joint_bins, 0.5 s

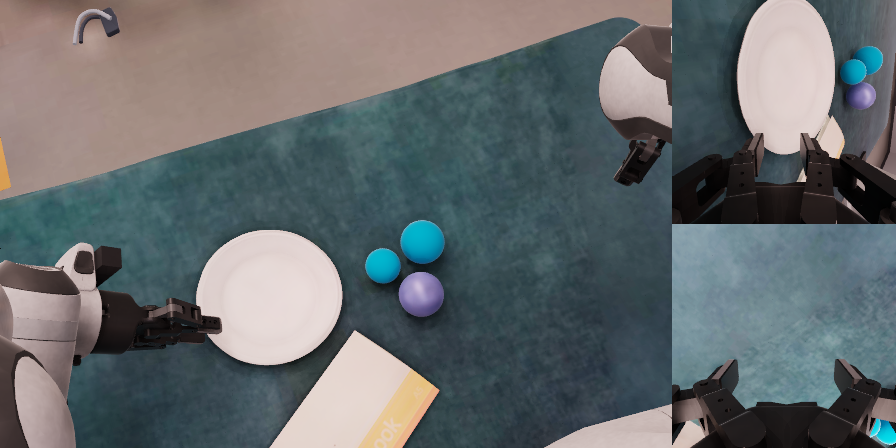R joints -8 -19 -27 -151 -12 133 70, 339 -479 203, 0 0 -100, -64 77 0, 84. L joints 2 13 -2 -147 -63 126 21, 368 105 64, -15 -73 -67, -14 -65 75, 34. Camera 41 44 988, 40 -16 -90, -37 -93 0

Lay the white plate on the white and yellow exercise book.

128 128 128 128 128 128 128 253 134 131 132 129 113 128 128 101
